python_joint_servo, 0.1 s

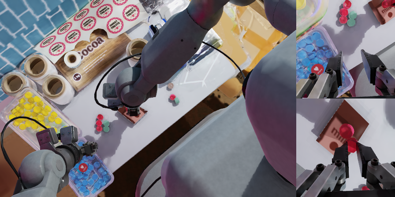R joints -8 86 -92 71 107 -37 36, 272 64 42, -1 0 -100, 80 -61 -1, 15. L joints 52 -25 30 -99 -74 40 -3, 243 248 129, 0 -31 -95, -37 -88 29, 27. Camera 101 143 1280, 13 -10 -99, -62 -78 0
right.servo_j([-0.148, 1.505, -1.608, 1.233, 1.873, -0.637, 0.620])
right.gripper.move(0.015)
left.servo_j([0.911, -0.443, 0.522, -1.732, -1.285, 0.692, -0.047])
left.gripper.move(0.027)

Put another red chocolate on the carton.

right.servo_j([-0.135, 1.529, -1.643, 1.211, 1.890, -0.621, 0.607])
right.gripper.move(0.009)
left.gripper.move(0.026)
